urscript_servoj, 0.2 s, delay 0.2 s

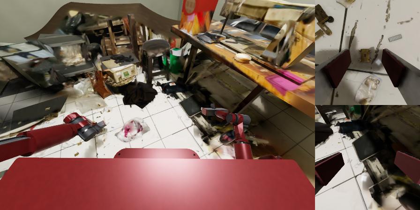R joints 112 -76 -86 -81 17 58 -7, 627 -427 321, 73 0 -69, 0 -100 0, 92. L joints -129 -94 131 26 -12 -1 -59, 566 575 55, 33 21 -92, 56 -83 1, 52. Torso joints 168. Base. Camera 96 -1 1052, 61 0 -79, 1 -100 1
servoj([1.9524, -1.3251, -1.4958, -1.4122, 0.2982, 1.0060, -0.1305]) # right
rq_move(0) # right
servoj([-2.2473, -1.6399, 2.2817, 0.4555, -0.2033, -0.0214, -1.0356]) # left
rq_move(110) # left
set_torso([0.168])
set_base([0.000, 0.000, 0.0000])

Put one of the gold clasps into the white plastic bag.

servoj([-2.2291, -1.6317, 2.3025, 0.4232, -0.2105, -0.0076, -1.0490]) # left
rq_move(111) # left
set_base([0.000, 0.000, -0.0007])
